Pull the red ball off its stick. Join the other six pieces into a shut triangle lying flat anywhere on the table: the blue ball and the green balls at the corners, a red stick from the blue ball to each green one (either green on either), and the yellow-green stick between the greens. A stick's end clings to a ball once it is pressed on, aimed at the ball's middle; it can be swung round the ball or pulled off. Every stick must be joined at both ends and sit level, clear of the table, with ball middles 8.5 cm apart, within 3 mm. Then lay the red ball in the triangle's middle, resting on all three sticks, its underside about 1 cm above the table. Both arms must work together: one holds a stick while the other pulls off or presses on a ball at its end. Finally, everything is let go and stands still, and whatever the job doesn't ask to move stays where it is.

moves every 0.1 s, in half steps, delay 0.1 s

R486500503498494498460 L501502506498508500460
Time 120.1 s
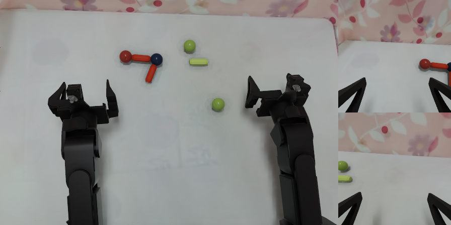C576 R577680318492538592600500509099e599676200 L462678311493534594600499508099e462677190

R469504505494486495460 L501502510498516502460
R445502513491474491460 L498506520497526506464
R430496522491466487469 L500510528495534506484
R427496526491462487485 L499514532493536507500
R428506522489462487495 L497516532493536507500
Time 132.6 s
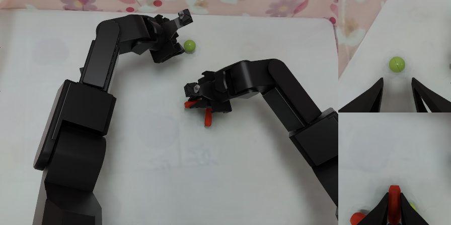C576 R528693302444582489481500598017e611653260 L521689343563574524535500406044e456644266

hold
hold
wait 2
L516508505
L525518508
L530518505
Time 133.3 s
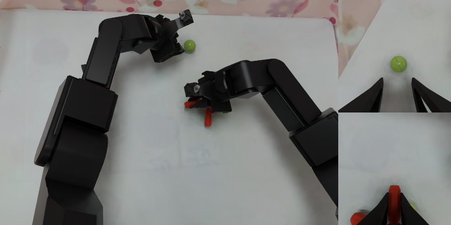C576 R528693302444582489481500598017e611653260 L522691344563574523534500406044e458642267

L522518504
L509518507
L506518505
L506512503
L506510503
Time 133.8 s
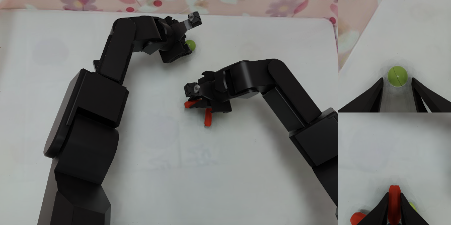C576 R528693302444582489481500598017e611653260 L527695345563574523534500406044e462639270

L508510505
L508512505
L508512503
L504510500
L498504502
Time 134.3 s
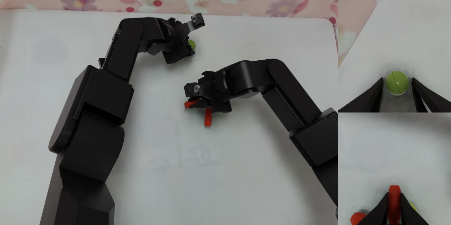C576 R528693302444582489481500598017e611653260 L529697345563574523534500406044e465638272

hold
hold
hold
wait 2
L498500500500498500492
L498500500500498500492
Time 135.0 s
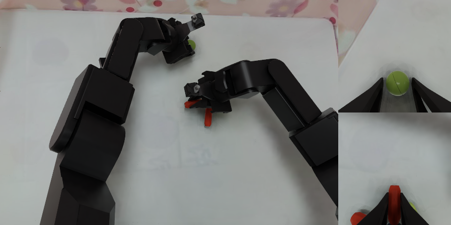C576 R528693302444582489481500598017e611653260 L529697346562575523534500406043e465638272

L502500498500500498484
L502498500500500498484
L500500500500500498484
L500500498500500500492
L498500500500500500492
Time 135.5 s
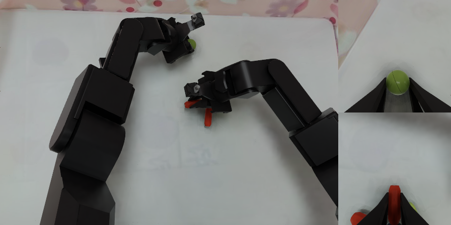C576 R528693302444582489481500598017e611653260 L529697346562575523535500406033e465638272

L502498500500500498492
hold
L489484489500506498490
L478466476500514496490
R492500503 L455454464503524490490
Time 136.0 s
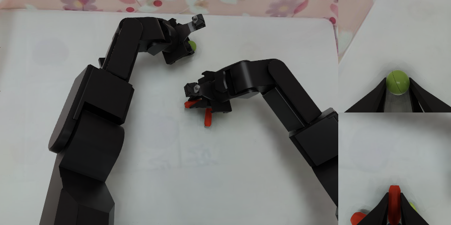C576 R528693302444582489481500598017e611653261 L529696344563575519531499405033e463638272

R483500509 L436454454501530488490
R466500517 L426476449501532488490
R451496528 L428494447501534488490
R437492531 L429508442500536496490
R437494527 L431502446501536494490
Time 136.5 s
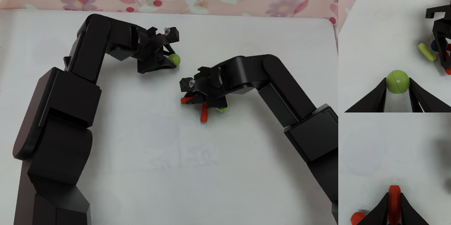C576 R524694306444582490482500598017e607653263 L515690329576565499502496400033e450635269

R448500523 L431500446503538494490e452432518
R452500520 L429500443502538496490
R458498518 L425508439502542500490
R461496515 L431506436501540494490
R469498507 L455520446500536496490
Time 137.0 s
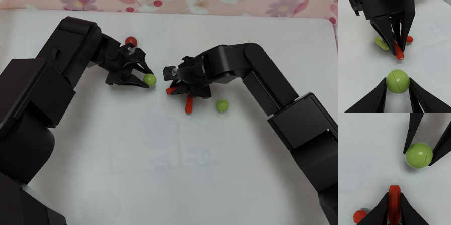C576 R515693311443582490483500598017e598651269 L499690315578556473469499405033e441622272

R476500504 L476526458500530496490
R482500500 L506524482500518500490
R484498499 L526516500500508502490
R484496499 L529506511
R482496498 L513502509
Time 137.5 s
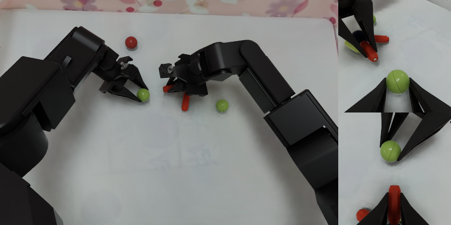C576 R513693312444582490483501599017e596650270 L498694308574554459452500412033e442620274

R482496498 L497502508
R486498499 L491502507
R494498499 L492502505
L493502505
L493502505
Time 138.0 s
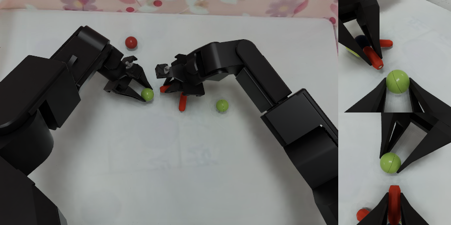C576 R511693312444582489482500598017e595650271 L500694308574554459452500412033e444620275

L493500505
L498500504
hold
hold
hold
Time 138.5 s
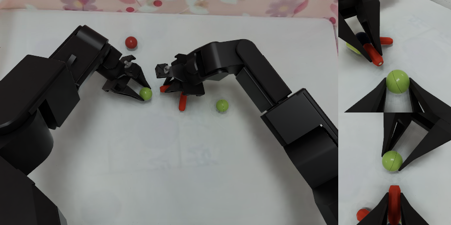C576 R511693312444582489482500598017e595650271 L499695308574554460452500412033e445620275

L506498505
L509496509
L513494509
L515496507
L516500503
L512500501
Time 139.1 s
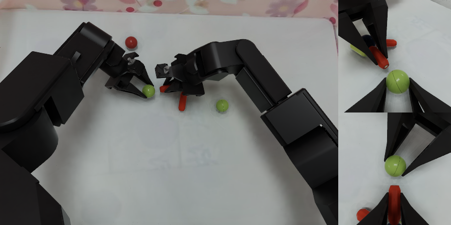C576 R511693312444582489482500598017e595650271 L501694310574555460452500412033e447619277

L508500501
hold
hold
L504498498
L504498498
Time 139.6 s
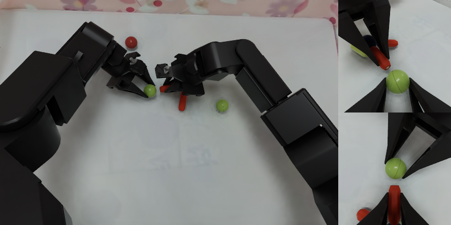C576 R511693312444582489482500598017e595650271 L501694310573555460452500412033e448619277

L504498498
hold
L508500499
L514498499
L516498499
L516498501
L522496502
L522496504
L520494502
